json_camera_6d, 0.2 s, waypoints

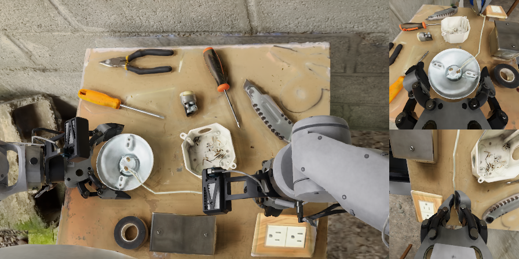R 107 111 932, -24 30 92, -3 -95 30, 2. L -120 60 997, 97 -5 24, 13 94 -32, 115. Camera 956, -20 -30 -93
{"right": {"position": [0.107, 0.111, 0.932], "rotation": [-0.971, -0.048, -0.235, -0.026, -0.953, 0.302], "gripper": 0.002}, "left": {"position": [-0.120, 0.060, 0.997], "rotation": [0.211, -0.345, -0.915, 0.126, 0.938, -0.324], "gripper": 0.115}}

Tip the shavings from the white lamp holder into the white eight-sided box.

{"right": {"position": [0.107, 0.111, 0.932], "rotation": [-0.971, -0.042, -0.237, -0.033, -0.952, 0.303], "gripper": 0.017}, "left": {"position": [-0.120, 0.060, 0.997], "rotation": [0.211, -0.345, -0.914, 0.125, 0.937, -0.325], "gripper": 0.121}}
